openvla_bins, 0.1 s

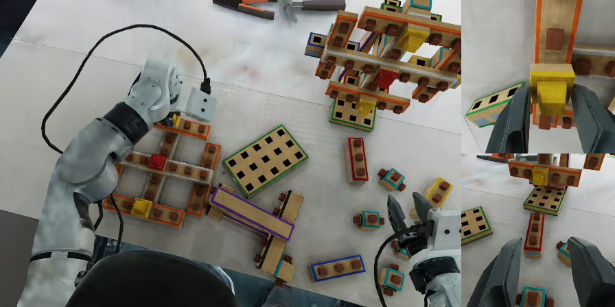R 286 76 558, -7 -75 65, 100 -6 4, 39. L -125 -76 704, -7 29 96, -22 93 -30, 31. Camera 687, 0 -38 -92

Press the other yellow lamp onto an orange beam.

128 128 128 128 128 128 121 127 129 128 126 126 129 0
